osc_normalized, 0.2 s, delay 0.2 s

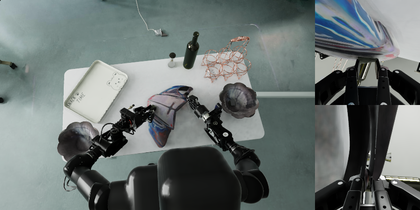R 479 -148 66, 86 47 -20, 19 6 98, 10. L 407 66 90, 60 -69 -40, 60 72 -35, 33. Camera 74 49 1166, 31 -1 -95, -8 -100 -1

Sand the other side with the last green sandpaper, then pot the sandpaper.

[0.000, -0.003, 0.003, 0.000, 0.000, 0.000, 1.00, -0.024, -0.041, 0.013, 0.031, -0.011, -0.027, 1.00]
